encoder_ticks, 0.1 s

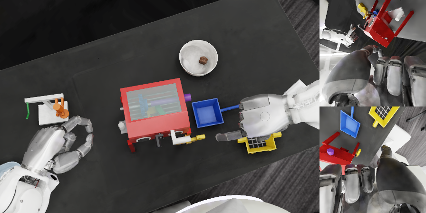R joints 101 -85 -28 122 -133 -7 36, 322 -203 199, 18 11 -98, -40 -90 -17, 91, tips -65 -43 200, -62 -147 199, -24 -75 100, -4 -78 94, 14 -85 84. L joints 61 -73 5 104 -71 -9 18, 450 141 215, 5 -86 -51, 98 -4 17, 2, tips -39 91 190, -40 100 190, -22 76 100, -2 78 94, 15 87 84. Camera 225 53 964, 29 -11 -95, -37 -93 0
3202,1085,1729,3438,536,1968,2462,91,-65,-43,200,-62,-147,199,-24,-75,100,-4,-78,94,14,-85,84,2742,1217,2099,3229,1244,1943,2248,2,-39,91,190,-40,100,190,-22,76,100,-2,78,94,15,87,84

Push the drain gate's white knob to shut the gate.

3202,1085,1729,3438,536,1968,2462,93,-65,-43,200,-62,-146,200,-24,-75,100,-4,-78,94,14,-85,84,2752,1235,2096,3211,1222,1969,2230,2,-39,91,190,-40,100,190,-22,76,100,-2,78,94,15,87,84
